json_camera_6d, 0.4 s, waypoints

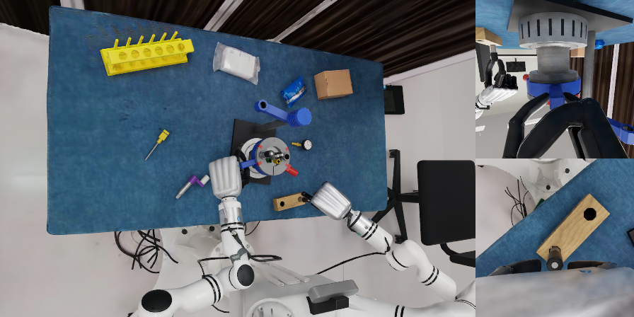R 233 133 1081, -48 16 86, -72 -63 -29, 29, tips -11 97 119, -29 120 146, -26 72 85, -38 80 64, -56 81 57. L 24 18 946, 74 -30 60, -31 -95 -9, 17, tips 21 98 106, 48 121 135, 41 79 83, 54 82 67, 68 86 54. Camera 967, 42 -6 -91
{"right": {"position": [0.233, 0.133, 1.081], "rotation": [-0.491, 0.763, -0.420, -0.724, -0.626, -0.290], "gripper": 0.029, "thumb": [-0.011, 0.097, 0.119], "index": [-0.029, 0.120, 0.146], "middle": [-0.026, 0.072, 0.085], "ring": [-0.038, 0.080, 0.064], "little": [-0.056, 0.081, 0.057]}, "left": {"position": [0.024, 0.018, 0.946], "rotation": [-0.596, 0.117, 0.794, -0.305, -0.948, -0.089], "gripper": 0.017, "thumb": [0.021, 0.098, 0.106], "index": [0.048, 0.121, 0.135], "middle": [0.041, 0.079, 0.083], "ring": [0.054, 0.082, 0.067], "little": [0.068, 0.086, 0.054]}}

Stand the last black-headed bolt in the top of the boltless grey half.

{"right": {"position": [0.227, 0.136, 1.091], "rotation": [-0.491, 0.763, -0.422, -0.723, -0.626, -0.291], "gripper": 0.035, "thumb": [-0.011, 0.097, 0.118], "index": [-0.029, 0.120, 0.145], "middle": [-0.026, 0.072, 0.085], "ring": [-0.038, 0.080, 0.064], "little": [-0.056, 0.081, 0.057]}, "left": {"position": [0.023, 0.018, 0.946], "rotation": [-0.596, 0.118, 0.794, -0.306, -0.948, -0.089], "gripper": 0.000, "thumb": [0.021, 0.098, 0.107], "index": [0.047, 0.120, 0.135], "middle": [0.041, 0.079, 0.083], "ring": [0.054, 0.082, 0.067], "little": [0.068, 0.086, 0.054]}}
